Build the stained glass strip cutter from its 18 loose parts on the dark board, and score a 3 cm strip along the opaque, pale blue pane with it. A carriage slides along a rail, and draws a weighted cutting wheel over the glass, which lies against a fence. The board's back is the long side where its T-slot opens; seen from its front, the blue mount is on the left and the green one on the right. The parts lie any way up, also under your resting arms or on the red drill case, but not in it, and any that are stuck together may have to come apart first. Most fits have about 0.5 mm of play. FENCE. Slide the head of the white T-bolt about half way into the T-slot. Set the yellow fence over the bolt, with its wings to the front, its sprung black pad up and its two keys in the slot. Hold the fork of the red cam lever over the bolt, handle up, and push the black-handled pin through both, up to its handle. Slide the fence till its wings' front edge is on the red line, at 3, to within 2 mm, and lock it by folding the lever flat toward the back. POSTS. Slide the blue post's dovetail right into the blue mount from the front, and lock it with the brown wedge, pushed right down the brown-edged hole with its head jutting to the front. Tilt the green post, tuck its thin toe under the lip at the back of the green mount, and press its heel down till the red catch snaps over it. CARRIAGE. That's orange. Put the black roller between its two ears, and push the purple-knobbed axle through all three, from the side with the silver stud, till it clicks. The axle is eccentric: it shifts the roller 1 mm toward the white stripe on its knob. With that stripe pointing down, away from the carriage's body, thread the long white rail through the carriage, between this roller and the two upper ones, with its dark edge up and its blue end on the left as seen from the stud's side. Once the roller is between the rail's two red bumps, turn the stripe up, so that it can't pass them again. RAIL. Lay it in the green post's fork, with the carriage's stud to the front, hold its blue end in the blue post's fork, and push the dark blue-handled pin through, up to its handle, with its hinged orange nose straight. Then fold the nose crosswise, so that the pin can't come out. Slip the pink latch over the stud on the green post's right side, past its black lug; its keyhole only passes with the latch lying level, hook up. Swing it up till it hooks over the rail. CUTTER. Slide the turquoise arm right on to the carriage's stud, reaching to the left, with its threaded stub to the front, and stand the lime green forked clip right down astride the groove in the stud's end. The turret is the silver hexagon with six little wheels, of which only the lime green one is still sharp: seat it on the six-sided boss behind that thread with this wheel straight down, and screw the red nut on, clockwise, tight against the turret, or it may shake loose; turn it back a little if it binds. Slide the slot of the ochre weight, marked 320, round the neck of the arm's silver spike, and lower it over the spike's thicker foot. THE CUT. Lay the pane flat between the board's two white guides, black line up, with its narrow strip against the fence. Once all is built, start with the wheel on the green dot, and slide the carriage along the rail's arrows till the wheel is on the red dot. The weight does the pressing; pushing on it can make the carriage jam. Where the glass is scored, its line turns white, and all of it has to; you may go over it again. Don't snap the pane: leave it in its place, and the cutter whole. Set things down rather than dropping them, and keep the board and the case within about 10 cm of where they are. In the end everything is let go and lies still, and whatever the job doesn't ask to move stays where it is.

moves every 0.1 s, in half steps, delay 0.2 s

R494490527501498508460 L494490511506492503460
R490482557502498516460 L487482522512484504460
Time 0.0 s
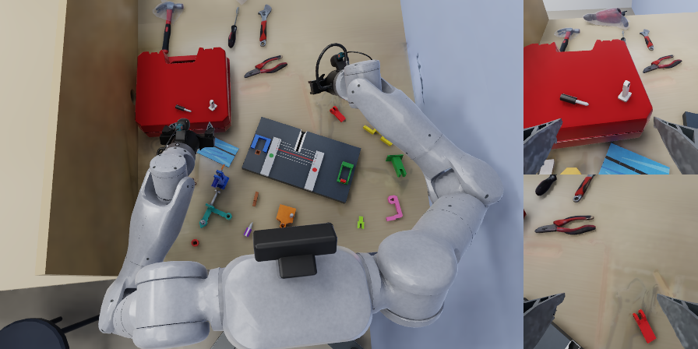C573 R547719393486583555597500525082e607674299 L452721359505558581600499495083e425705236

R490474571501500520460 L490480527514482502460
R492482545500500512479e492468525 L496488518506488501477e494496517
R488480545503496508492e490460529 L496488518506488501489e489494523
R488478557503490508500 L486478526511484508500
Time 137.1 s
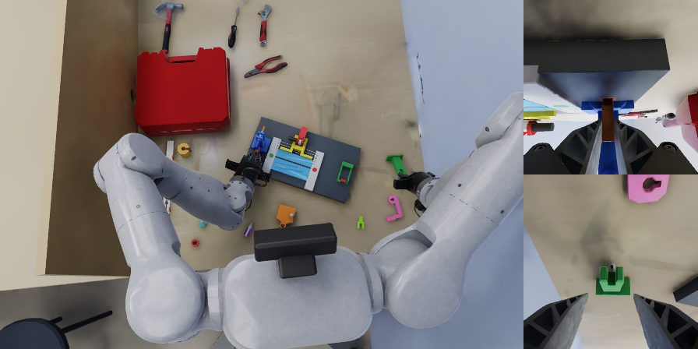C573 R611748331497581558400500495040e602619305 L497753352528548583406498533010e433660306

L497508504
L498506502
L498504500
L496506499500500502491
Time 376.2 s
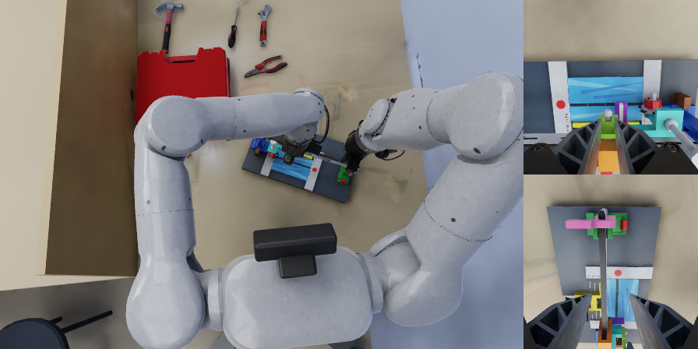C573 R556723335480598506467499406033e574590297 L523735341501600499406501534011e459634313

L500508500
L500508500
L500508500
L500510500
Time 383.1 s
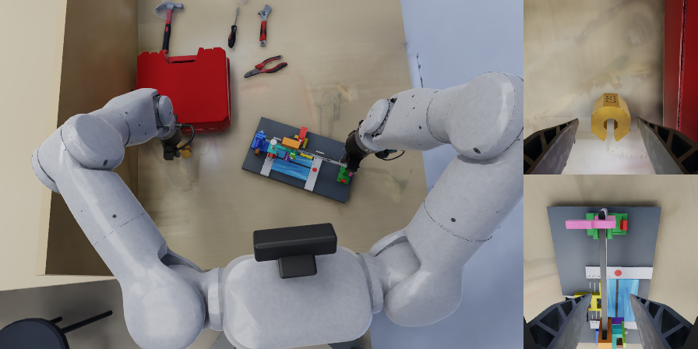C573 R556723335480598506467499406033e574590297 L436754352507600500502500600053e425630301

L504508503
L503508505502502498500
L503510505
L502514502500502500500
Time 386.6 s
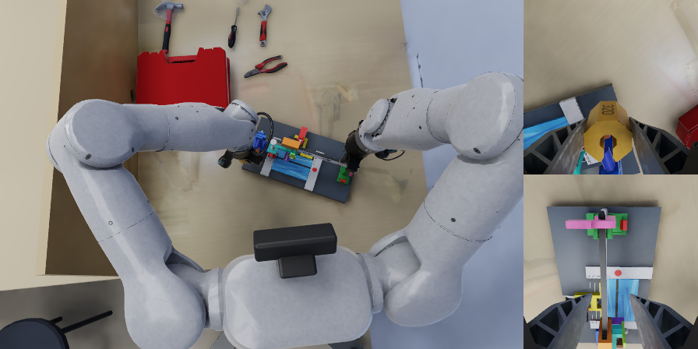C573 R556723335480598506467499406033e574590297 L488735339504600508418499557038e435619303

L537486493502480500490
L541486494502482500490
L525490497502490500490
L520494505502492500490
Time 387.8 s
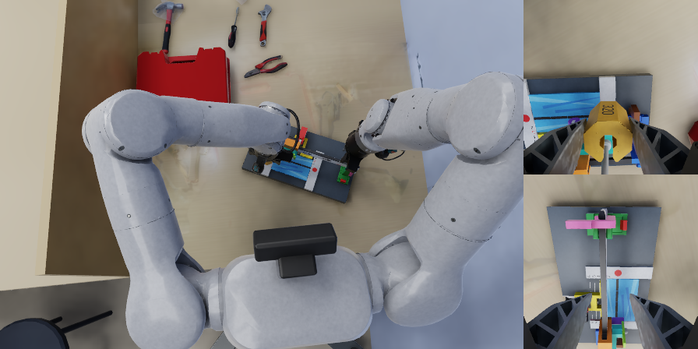C573 R556723335480598506467499406033e574590297 L504732338502600509406498535038e448618307

L501498504
hold
hold
hold
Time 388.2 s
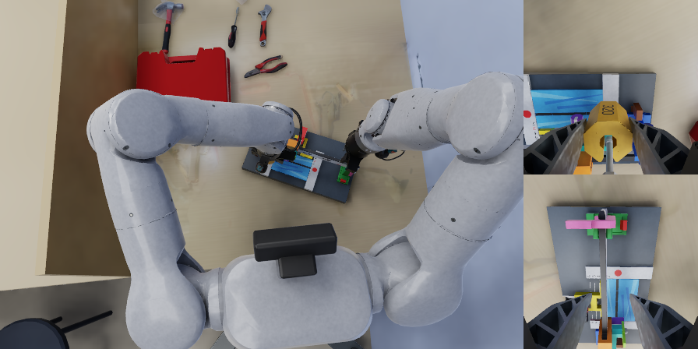C573 R556723335480598506467499406033e574590297 L505732338501600510406498533038e449618308

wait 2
L499498504
L501498506
L503498508
L503498507
L503500505
L505502505
L505500505
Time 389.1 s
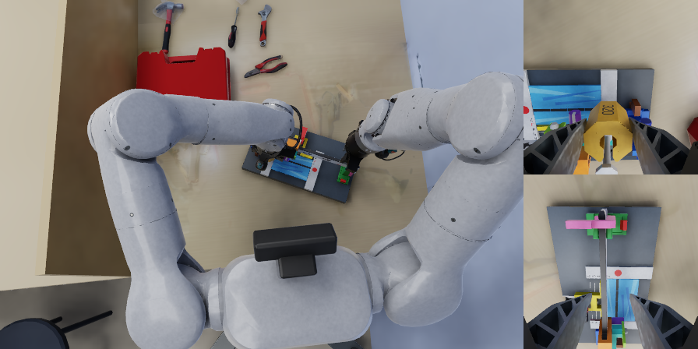C573 R556723335480598506467499406033e574590297 L505732340501599510406498533038e449618308

L505500505
L506500503
L506500503
L506502503
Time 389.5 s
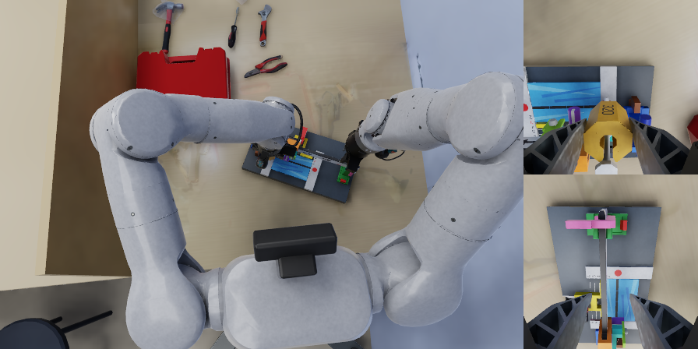C573 R556723335480598506467499406033e574590297 L506732341501599510406497533038e450618308

L505502505
L505500505
L505500505
L505500505
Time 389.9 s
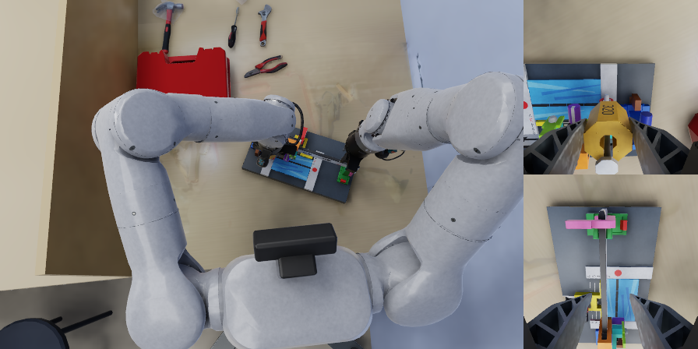C573 R556723335480598506467499406033e574590297 L506732342501599510406497533038e450619308

L507500507
L507500509
L507500511
L505500511
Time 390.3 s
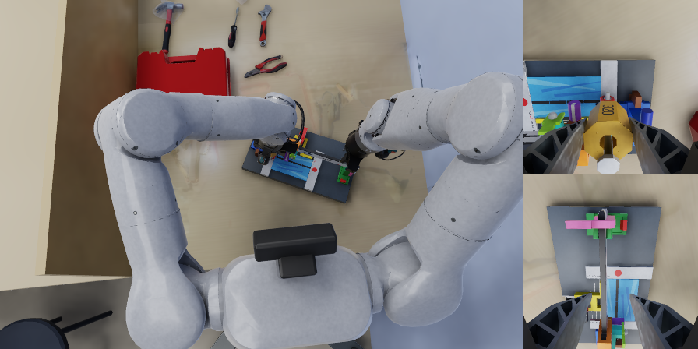C573 R556724335480598506467499406033e574590297 L507732344501599510406498533038e451619308

L507500509
L507500511
L506500513
L505500509
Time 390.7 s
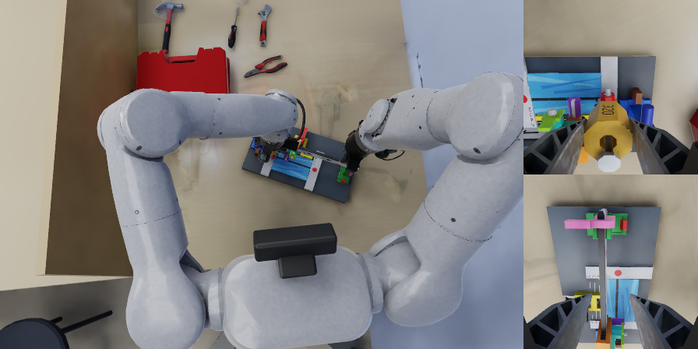C573 R556724335480598506467499406033e574590297 L507732345501600510406498533038e452620309

hold
hold
hold
hold
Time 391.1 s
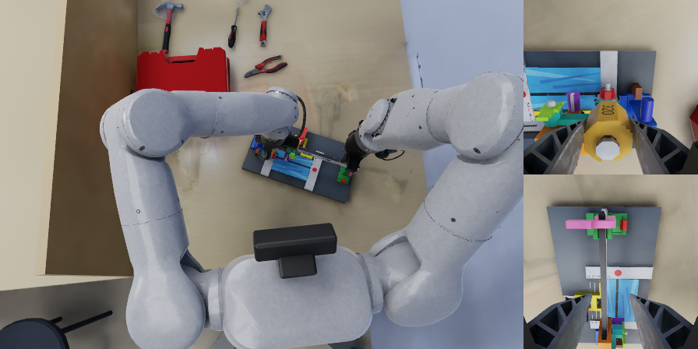C573 R556724335480598506467499406033e574590297 L508732347501599510406498533038e453620309

L502500500496504499490
L500500500494504501490
L499500504494502501490
L500500502494504501490
hold
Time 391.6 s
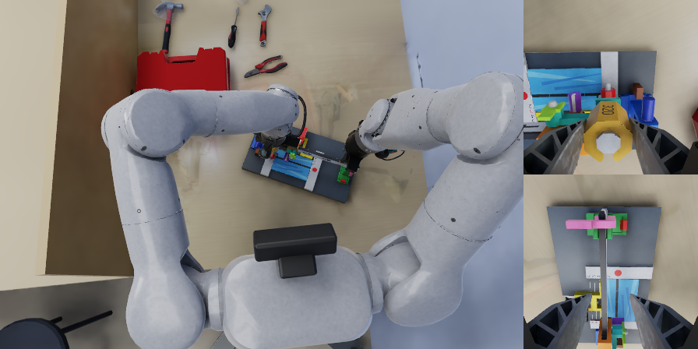C573 R556724335480598506467499406033e574590297 L508732347501600508406498534038e453621309

L500502500
L500504498
L501504496
L500504498
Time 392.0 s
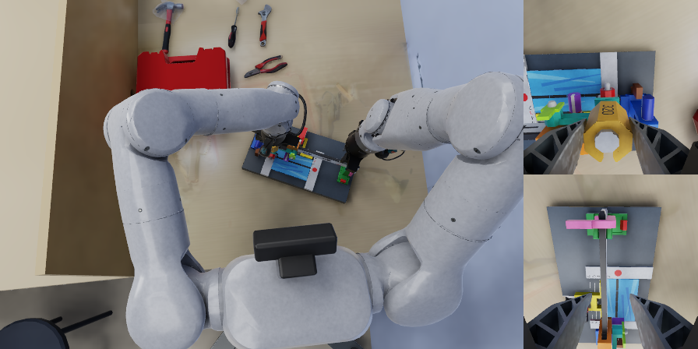C573 R556724335480598506467499406033e574590297 L508732348501600506407499536038e454621310

hold
L498506500
L498506502
L498508500
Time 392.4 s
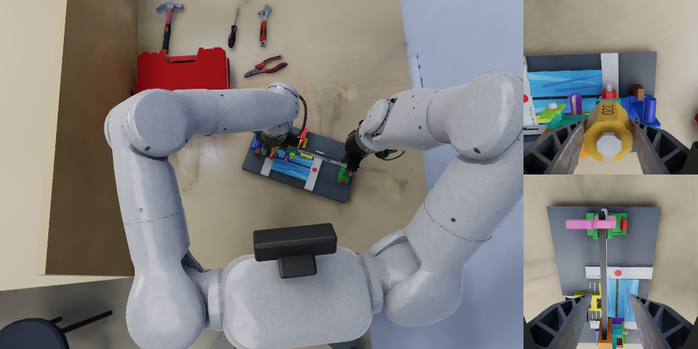C573 R556724335480598506467499406033e574590297 L508732347501600506407499536038e454622310

L498508500
L498506498
L498502500
hold
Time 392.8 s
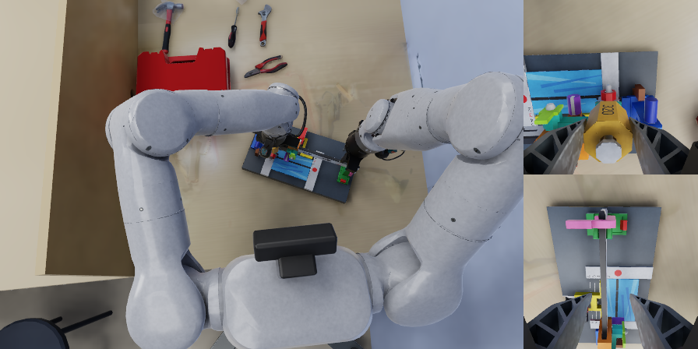C573 R556724335480598506467499406033e574590297 L508733347501600506407499536038e454622310

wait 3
L498502500500500500516
L498502500500500500516
L498500500500500500514
hold
hold
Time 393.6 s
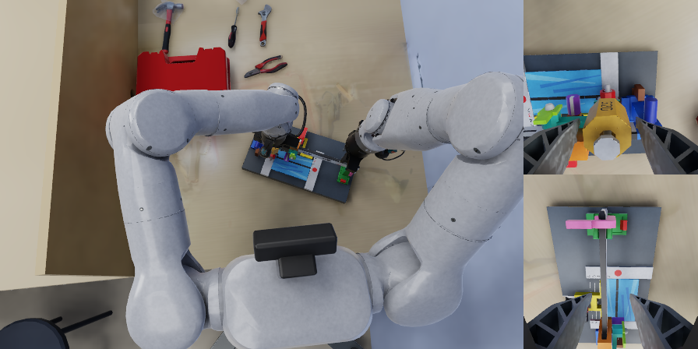C573 R556724335480598506467499406033e574590297 L508733347501600506407499536052e454622310

hold
hold
L500478500
L500456500
R474506512 L502446502
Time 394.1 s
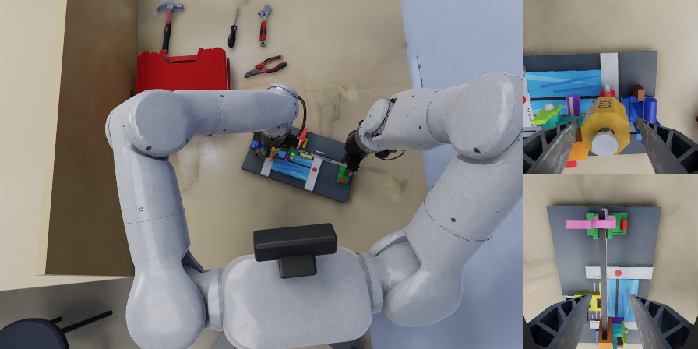C573 R556724335480598506467499406034e574590297 L508733347501600505407499536052e454622310

R446512525 L502450502
R446512523 L502462502
R449512521 L475472494502512500530
R442514524502498498500 L448480485504524501530
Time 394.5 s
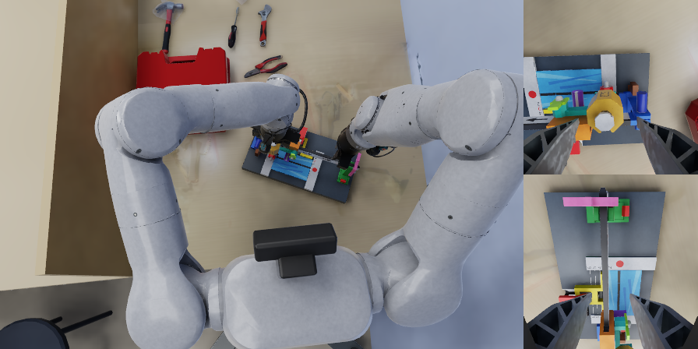C573 R550725338480598507466499406034e571592299 L508724347501600505407499536052e451617307

R444512522 L444484482502522500518
R447512519 L440484479502520500500
R446514523 L436484481502522500500
R444514524 L436484481502520500500e443482464
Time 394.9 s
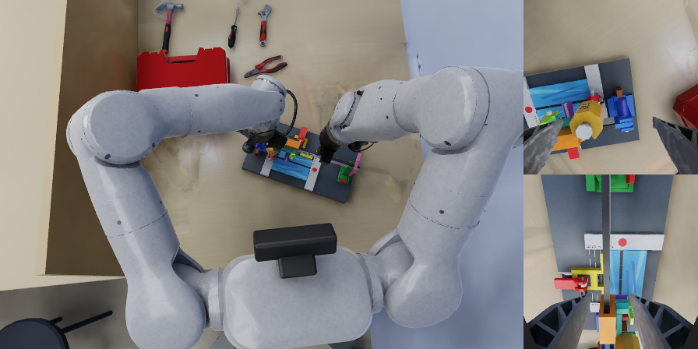C573 R539727342481598507467500406034e566595304 L498720345501600507413497550081e442613303

R444514522502500500500 L435486485502514498500e449478460
R444514522 L427486488502512500500
R445514520 L425488487500510500500
R466508513 L428492492500500500500
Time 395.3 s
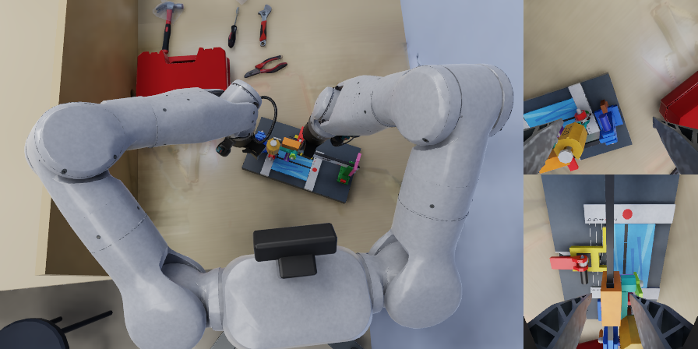C573 R527730348480598508466501406034e560599308 L483717341502600509422496562081e429610295

R487504504 L428494496500490500500e475476462
L428494498498488500500e485468462
L424494505498482502500
L434500507498476500500
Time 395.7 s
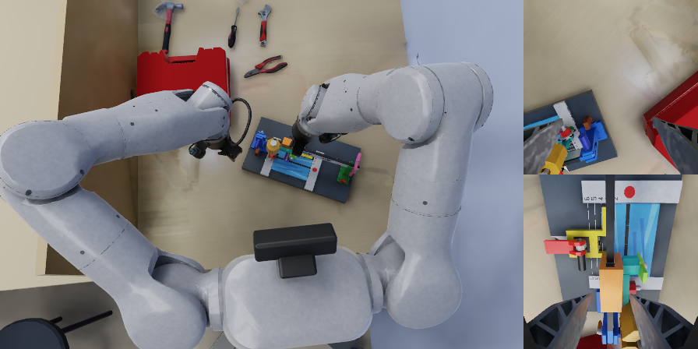C573 R523731349480598508467501406034e557601309 L471716339502600508421497561081e421609289

L446502509498478500500e502480484
L463500507500486500500e515474492
L467498507500488502500
L473500506498486500500
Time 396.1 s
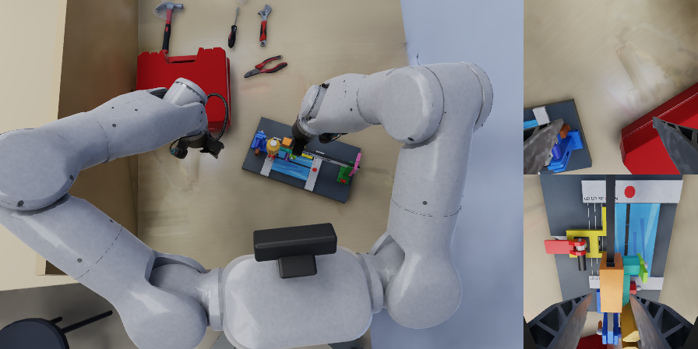C573 R523731349480598508467501406034e557601309 L459716340502600507413498550081e419606284

L475500507500488500500
L479500505500490500500e520480499
L483500504500492500500e526474502
L481498505499494504500
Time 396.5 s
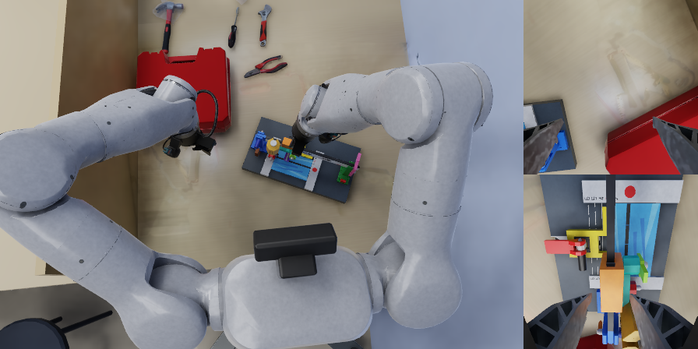C573 R523731349480598508467501406034e557601309 L454716341502600506409499542081e420605283

L485498504500494500500
L485500504500494500500
L485500504500494500500e518486503
L493500503e520486503
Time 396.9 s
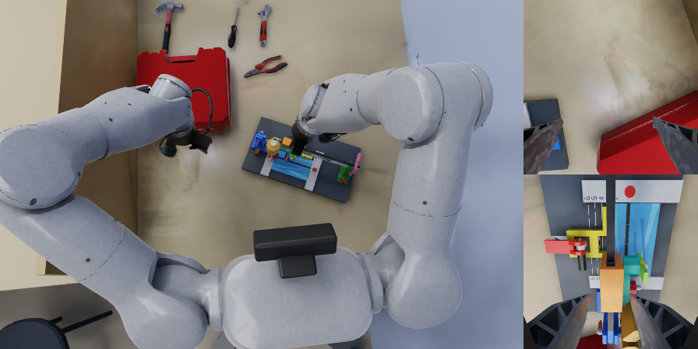C573 R523731349480598508467501406034e557601309 L451716341501600506408499538081e423602283

L493498503
hold
hold
hold
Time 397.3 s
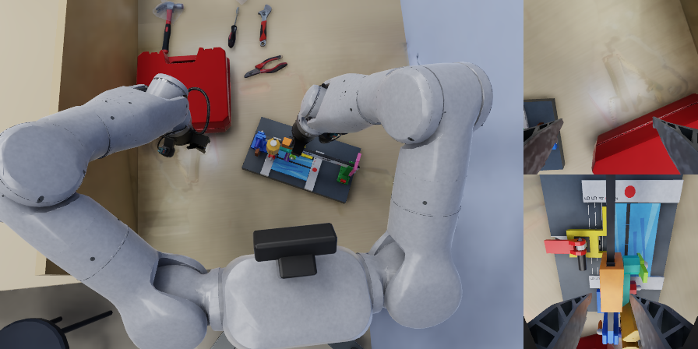C573 R523731349480598508467501406034e557601309 L450717342501600505407499536081e425600284

R498510502
R496518501
R496520499
R498512500
R498510500
R498512502
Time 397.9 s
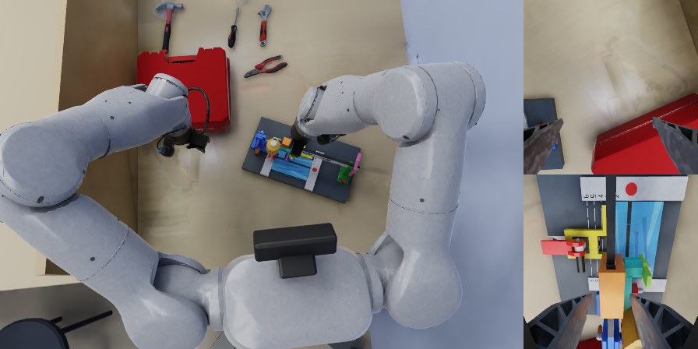C573 R523734350481598508466501406034e556603311 L450716342501600505407499536081e425600284

R498514502498500500500
R498514502
R498512500
R498508498498500500466
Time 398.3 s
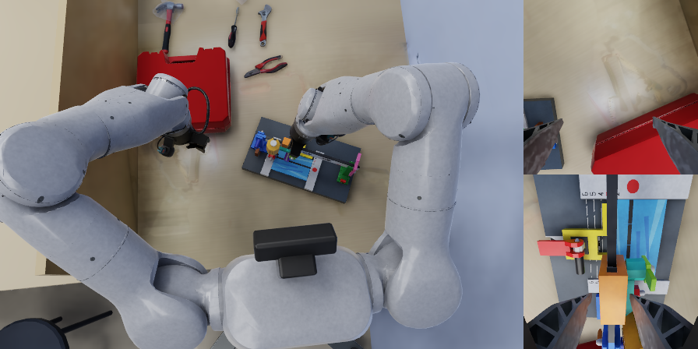C573 R522736350481598508466501406034e556605312 L450716342501600506407499536081e425600284

R500502500500500500466
R500500500500500500479
R502500500500500500478
R502500500500500500478
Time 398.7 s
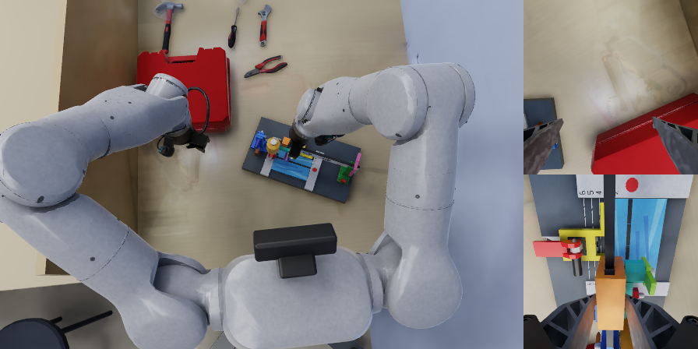C573 R522737350481598507467500406022e555606313 L450716342501600506407499536081e425600284

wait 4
R510500497
R521500493
R530500490
R532500490
R532500490
R530500490
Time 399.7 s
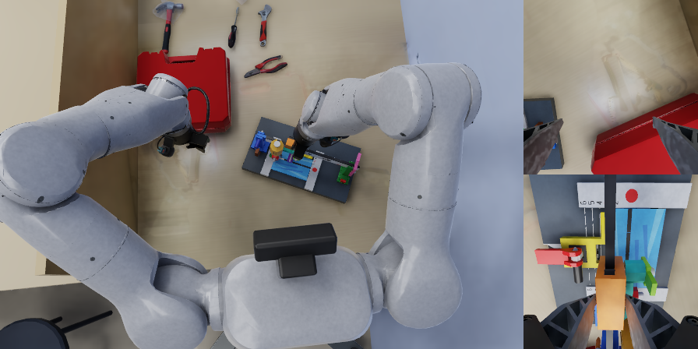C573 R525737349480598507467500406022e557605312 L450716342501600506407499536081e425600284

R530500490
R530500490
R530500490
R530500490
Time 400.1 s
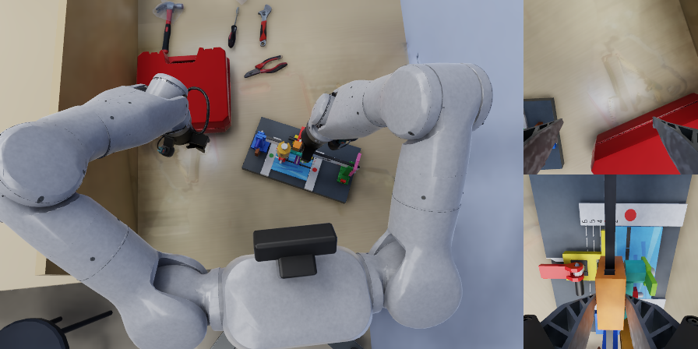C573 R530737347480598507467500406022e560604311 L450716342501600506407499536081e425600284

R530500490
R530500490
R530500490
R530500490
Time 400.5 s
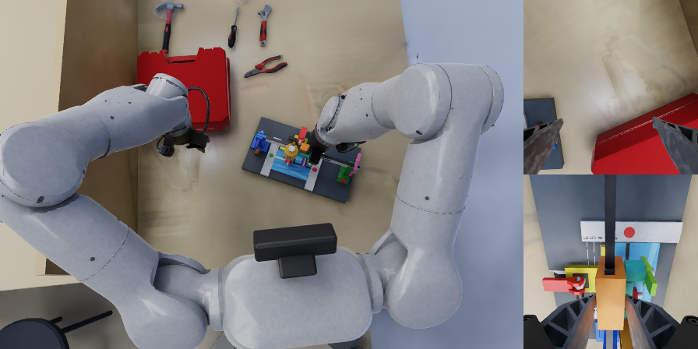C573 R536737345480598507467500406022e562603311 L450716342501600506407499536081e425600284

R530500490
R530500490
R530500490
R530500490
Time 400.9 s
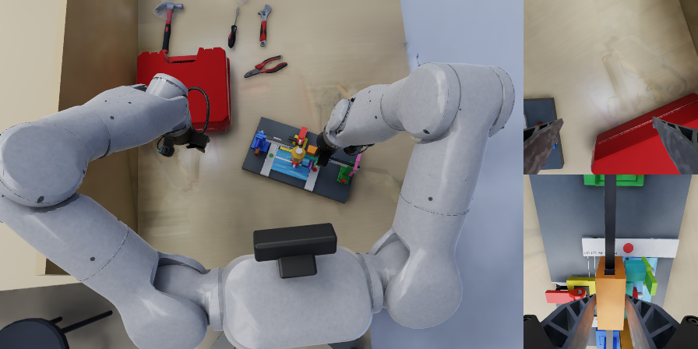C573 R541737343480598507467500406022e565602310 L450716342501600506407499536081e425600284

R530500490
R530500490
R530500490
R530500490
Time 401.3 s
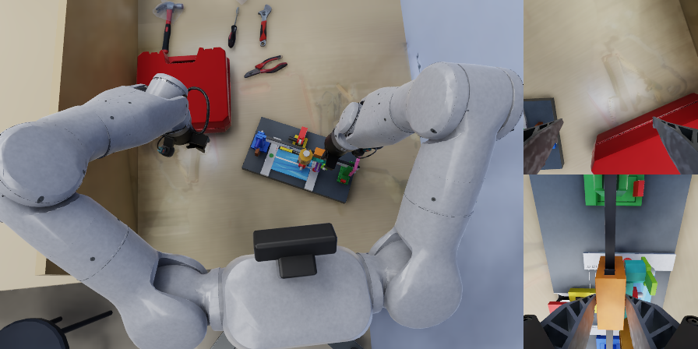C573 R546737341480598507467500406022e567601309 L450716342501600506407499536081e425600284

R519500495
R517500494
R517500494
R519500493
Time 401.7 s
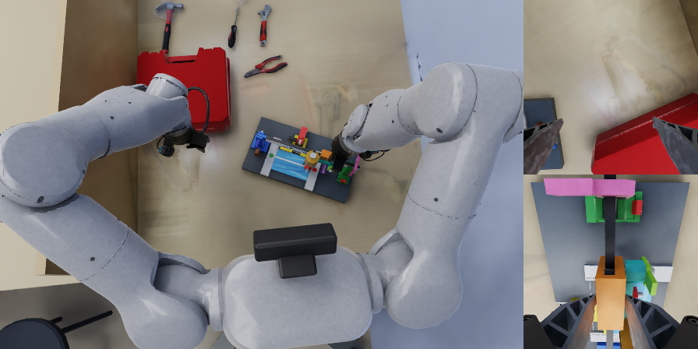C573 R550737340480598507467500406022e569601308 L450716342501600506407499536081e425600284

R513500496
R511500495
R513500496
R515500494
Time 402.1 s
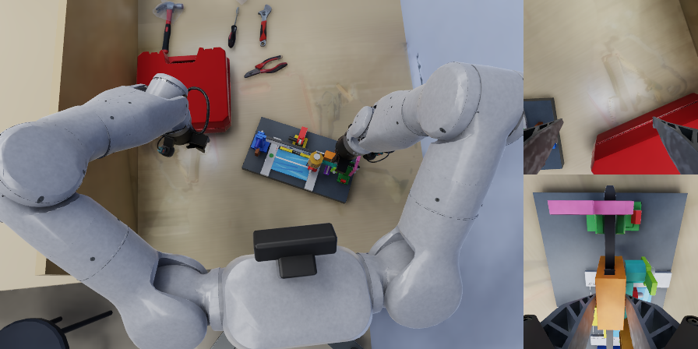C573 R553737339481598507467500406022e570600308 L450716342501600506407499536081e425600284

R515500494
R511500495
R506500499
hold
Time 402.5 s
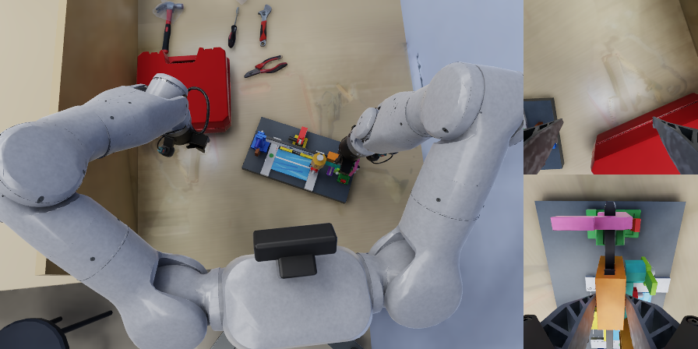C573 R555737338481598507467500406022e571600307 L450716342501600506407499536081e425600284

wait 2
R502500498500500500514
R502500500500500500512
R500500500500500500510
hold
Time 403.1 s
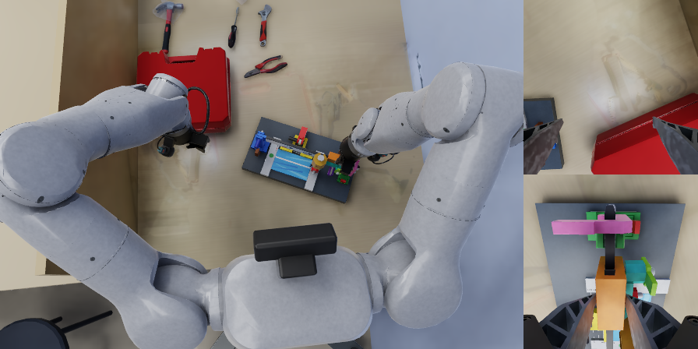C573 R556737338481598507467500406028e572600307 L450716342501600506407499536081e425600284

hold
hold
R502480498
R507462497
R512452498
